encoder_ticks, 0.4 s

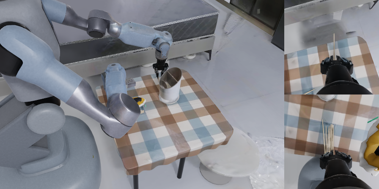R joints -10 64 -62 96 134 -20 74, 319 -23 25, 0 0 -100, 13 -99 0, 12. L joints -2 -89 12 -12 -117 4 -68, 651 219 30, 5 16 -99, 96 -28 0, 19. Camera 121 -862 977, 26 69 -67, 93 -36 0
1935,2778,1340,3143,3568,1823,2896,12,2020,1039,2185,1915,716,2092,1275,19

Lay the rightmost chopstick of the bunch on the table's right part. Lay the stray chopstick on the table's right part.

1966,2785,1288,3129,3581,1843,2860,12,1991,1006,2189,2017,717,2111,1329,18
